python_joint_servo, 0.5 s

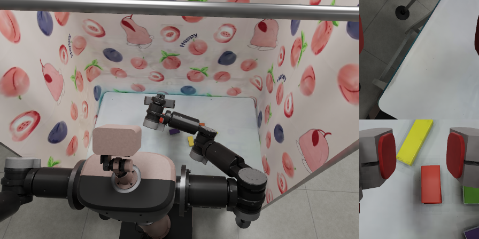R joints -36 124 -159 61 10 -94 -101, 561 -20 153, 55 9 -83, -4 -99 -14, 50. L joints 65 -103 -25 -112 -16 -79 -149, 262 479 362, 58 -5 -82, 46 -80 38, 105. Camera -209 -175 1231, 53 3 -85, 6 -100 0
right.servo_j([-0.625, 2.166, -2.774, 1.062, 0.166, -1.639, -1.765])
right.gripper.move(0.050)
left.servo_j([1.132, -1.805, -0.431, -1.952, -0.283, -1.384, -2.607])
left.gripper.move(0.105)

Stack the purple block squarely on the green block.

right.servo_j([-0.620, 2.094, -2.663, 1.043, 0.272, -1.642, -1.676])
right.gripper.move(0.052)
left.gripper.move(0.106)
